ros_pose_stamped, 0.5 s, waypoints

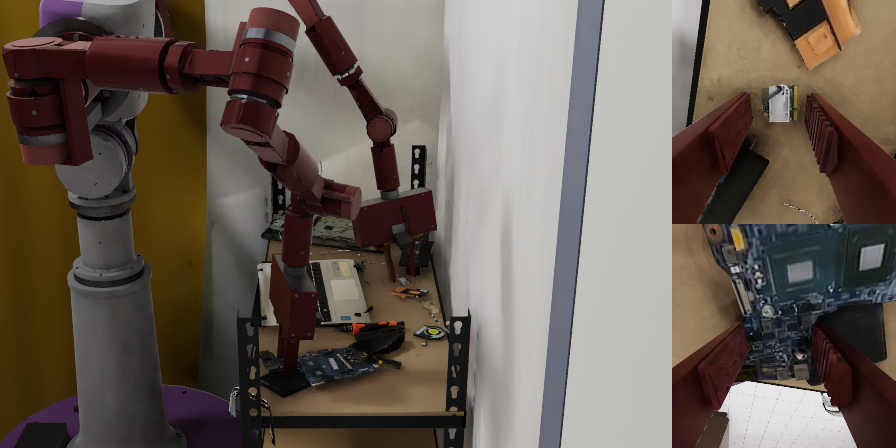R 338 -294 24, -9 -2 -100, 24 -97 0, 42. L 554 62 19, 16 -12 -98, -94 -32 -11, 35. Camera 416 -1781 866, 0 93 -37, 100 0 0
right_pose: {position: {x: 0.3376, y: -0.2938, z: 0.0243}, orientation: {x: 0.992, y: 0.120, z: -0.048, w: 0.006}}
right_gripper: {position: 0.0421}
left_pose: {position: {x: 0.5545, y: 0.0621, z: 0.0192}, orientation: {x: 0.806, y: -0.583, z: 0.102, w: 0.002}}
left_gripper: {position: 0.0354}

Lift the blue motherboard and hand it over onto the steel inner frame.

right_pose: {position: {x: 0.3376, y: -0.2949, z: 0.0541}, orientation: {x: 0.992, y: 0.120, z: -0.049, w: 0.007}}
right_gripper: {position: 0.0000}
left_pose: {position: {x: 0.5528, y: 0.0660, z: 0.0514}, orientation: {x: 0.806, y: -0.583, z: 0.102, w: 0.002}}
left_gripper: {position: 0.0342}
